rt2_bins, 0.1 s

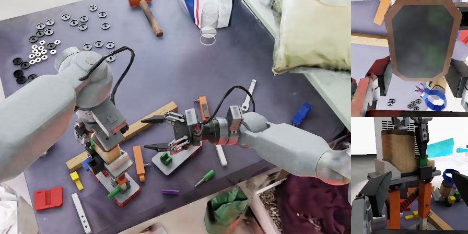R 573 -76 221, 27 95 18, 96 -27 0, 75. L 599 38 241, 18 5 -98, -29 96 -1, 57. Camera 107 52 1030, 50 -23 -84, -42 -91 0

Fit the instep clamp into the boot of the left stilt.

0 128 128 128 128 128 128 61 129 128 128 128 127 128 144
